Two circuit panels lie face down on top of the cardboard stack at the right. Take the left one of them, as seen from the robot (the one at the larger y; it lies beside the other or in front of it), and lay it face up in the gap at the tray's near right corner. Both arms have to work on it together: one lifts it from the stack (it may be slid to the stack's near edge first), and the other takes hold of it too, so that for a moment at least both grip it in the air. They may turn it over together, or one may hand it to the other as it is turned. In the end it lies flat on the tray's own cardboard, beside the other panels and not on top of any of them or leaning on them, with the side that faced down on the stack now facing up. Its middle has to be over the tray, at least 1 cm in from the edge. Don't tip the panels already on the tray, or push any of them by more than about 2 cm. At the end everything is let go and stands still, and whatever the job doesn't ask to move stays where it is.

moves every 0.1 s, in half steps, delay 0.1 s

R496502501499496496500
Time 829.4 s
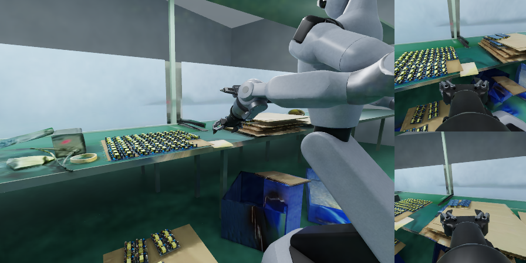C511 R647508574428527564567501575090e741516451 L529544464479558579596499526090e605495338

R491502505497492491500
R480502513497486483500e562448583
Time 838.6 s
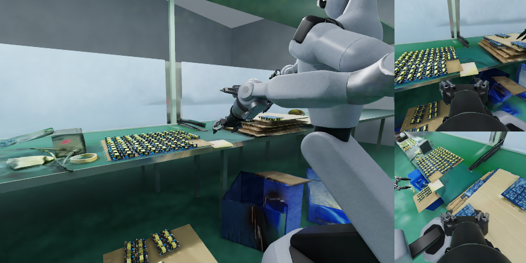C511 R607529560447585494518518597086e711408537 L529544464479558579596499526090e605495338

R508490501474520520489
R510496500474520520484
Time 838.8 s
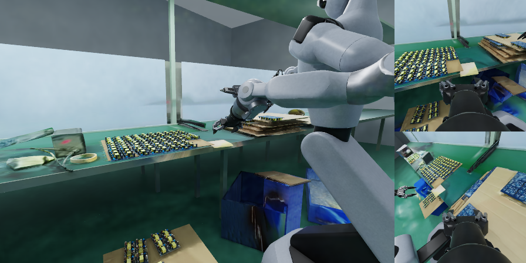C511 R608527559441580490523529593078e716412536 L529544464479558579596499526090e605495338

R511496498474520520489
R515500494474520520484
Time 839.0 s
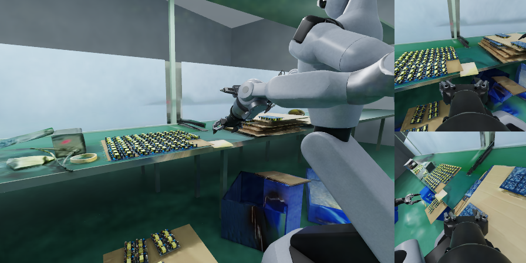C511 R609526559434574487526539588069e721416536 L529544464479558579596499526090e605495338

R515500494474518520489
R518502491474518520485
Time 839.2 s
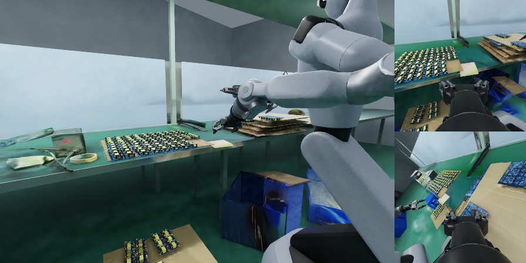C511 R610526558428567485529549582059e726420535 L529544464479558579596499526090e605495338

R519502493474520520490
R522504489473520520489
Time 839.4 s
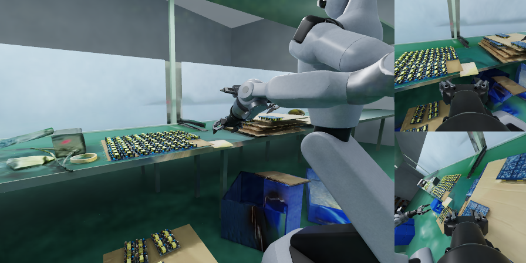C511 R612526557420558484530561573049e733426533 L529544464479558579596499526090e605495338

R521504485473520520493
R523502485474520520500e558562469
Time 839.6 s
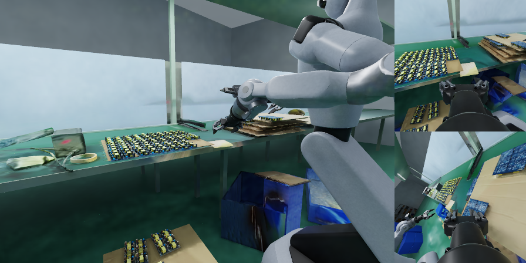C511 R614526556416553484530568567045e737430532 L529544464479558579596499526090e605495338

R525500484474518520500e559564463
R527498482473518520500
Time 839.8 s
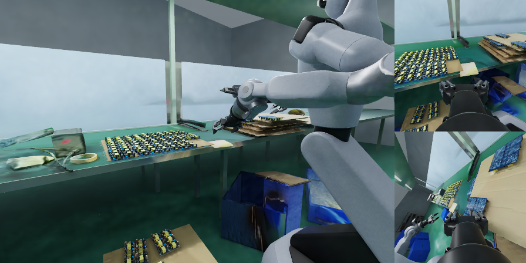C511 R617525554411543486529578556042e744438527 L529544464479558579596499526090e605495338

R527498480473520520500
R527498480474520520500
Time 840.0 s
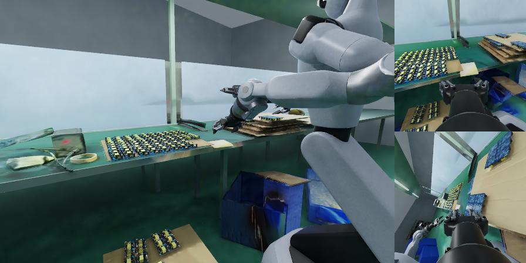C511 R619525553408537488527583548042e748443524 L529544464479558579596499526090e605495338

R528498478474518522500
R530498478474518522500e486462512
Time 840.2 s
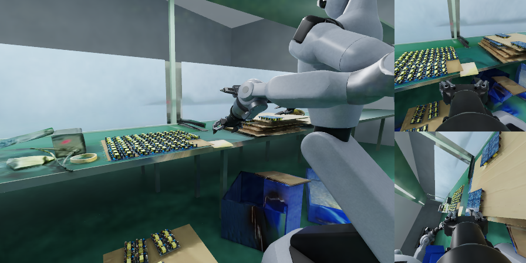C511 R622524550404525492521591535042e753448519 L529544464479558579596499526090e605495338

R536506477475518518500e480454521
R539514472473516516500
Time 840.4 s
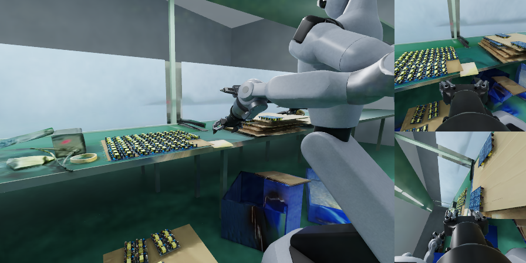C511 R625523549402519496517594528042e752446519 L529544464479558579596499526090e605495338

R539514472473516516500
R525510484484512510500
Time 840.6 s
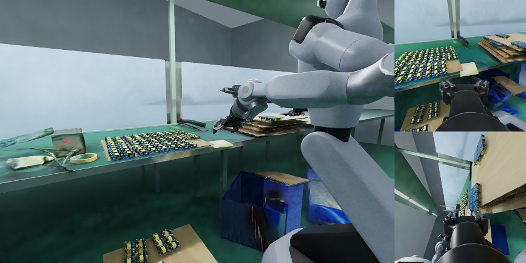C511 R628524547401512500512598518042e751445520 L529544464479558579596499526090e605495338

R519514485489508506500
R516512488489508508500
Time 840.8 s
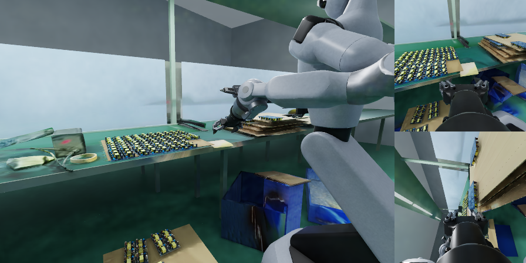C511 R631525545400509503509599513042e751446520 L529544464479558579596499526090e605495338

R518518489487508506500
R517514493491506505500
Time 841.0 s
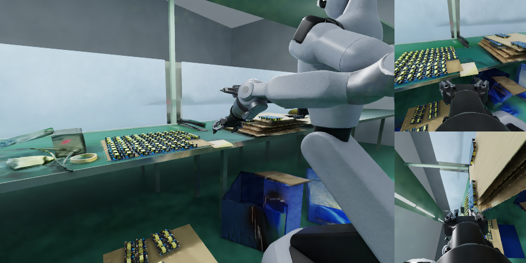C511 R632526543400506505506599508042e752448519 L529544464479558579596499526090e605495338

R513512494493506505500
R513514496493506503500
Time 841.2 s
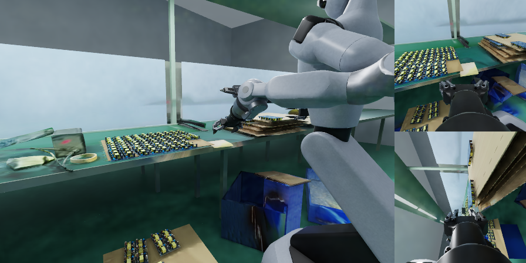C511 R634527542400503508504600504042e753449518 L529544464479558579596499526090e605495338

R511514496495504503500
R511514496495504503500
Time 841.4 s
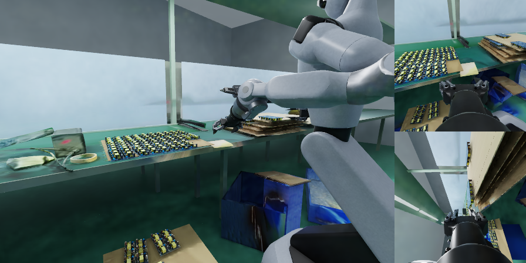C511 R634527542400502509503600503042e754451517 L529544464479558579596499526090e605495338

R509512495
R506508499
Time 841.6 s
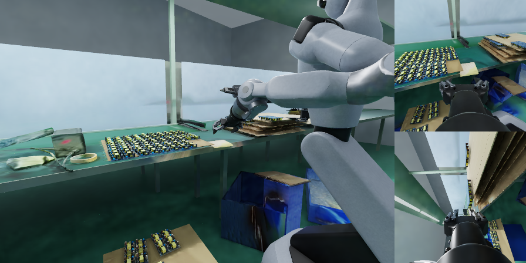C511 R635528542401501510501600501042e754453516 L529544464479558579596499526090e605495338

R504504501
hold
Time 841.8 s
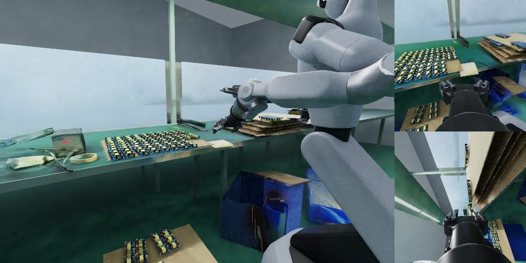C511 R636529542401501511501600501042e755453516 L529544464479558579596499526090e605495338

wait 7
R498512502
R495522503
